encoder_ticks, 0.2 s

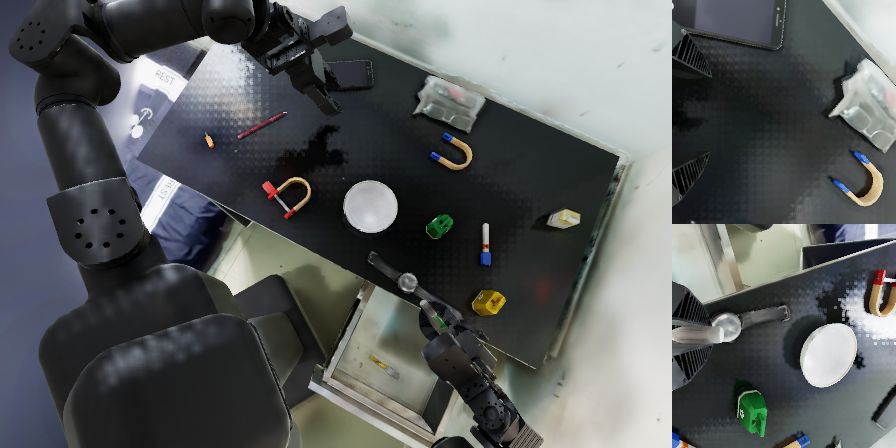R joints -34 -53 27 -140 -5 49 75, 375 -91 128, 13 62 -78, 94 16 28, 13. L joints -76 88 -61 -107 89 70 -8, 449 409 100, 43 -27 -86, -38 -92 9, 61. Camera 228 19 808, 11 19 -98, 87 -49 0
1662,1439,2360,452,1995,2602,2904,13,1188,3044,1350,832,3063,2845,1956,61

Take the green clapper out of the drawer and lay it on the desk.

1455,1548,2539,513,2063,2721,2971,0,1195,3067,1340,906,2995,2840,1897,62
